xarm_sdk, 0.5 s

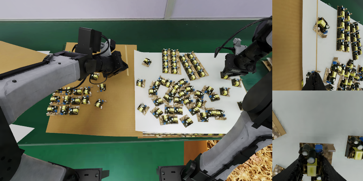R 381 -426 58, 15 -3 -99, -24 -97 -1, 23. L 409 11 88, 44 -64 -63, -5 -72 69, 1. Camera 45 -18 523, 49 -2 -87, -3 -100 1
right.set_servo_cartesian([381.0, -426.5, 58.1, -179.3, -8.7, -13.9])
right.set_gripper_position(208)
left.set_servo_cartesian([408.7, 11.5, 87.6, 132.3, -20.3, 17.1])
left.set_gripper_position(12)

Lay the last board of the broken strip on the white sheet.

right.set_servo_cartesian([375.1, -429.9, 46.9, -179.8, -6.7, -14.4])
right.set_gripper_position(0)
left.set_servo_cartesian([423.2, 29.7, 54.0, 137.6, -17.2, 13.3])
left.set_gripper_position(0)
